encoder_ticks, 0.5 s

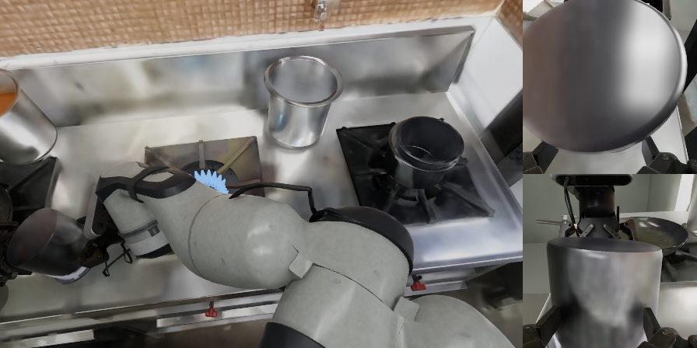R joints 49 48 8 -85 105 147 -131, 412 435 125, -4 91 -42, 100 4 -2, 88. L joints 31 29 20 -116 -43 99 154, 395 544 90, 11 -75 -65, -98 -20 7, 88. Camera 124 10 855, 52 -3 -85, -6 -100 0
2603,2599,2136,1076,3239,3724,559,88,2395,2378,2280,727,1557,3175,3795,88

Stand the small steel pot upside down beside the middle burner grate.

2619,2654,2144,1095,3330,3747,416,88,2454,2370,2199,687,1514,3192,3875,88
